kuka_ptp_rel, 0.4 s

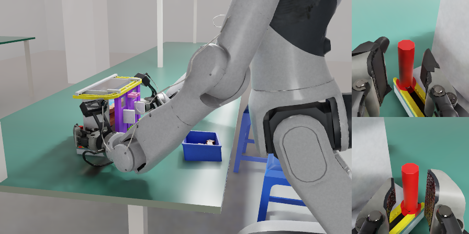R joints -51 -70 33 -29 -63 -24 -50, 538 -132 67, 74 68 0, 68 -74 0, 29. L joints 61 -74 -46 -38 64 -11 44, 530 156 69, 87 -49 0, -49 -87 1, 30. Camera -28 1159 452, 25 -92 -29, -97 -26 0

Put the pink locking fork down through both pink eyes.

R: PTP_REL {A1 -9.23, A2 13.62, A3 2.64, A4 -23.59, A5 4.25, A6 4.08, A7 7.22}
R: GRIP(32.5)
L: PTP_REL {A1 9.33, A2 8.70, A3 -1.62, A4 -17.41, A5 -1.95, A6 3.19, A7 -3.94}
L: GRIP(30.0)
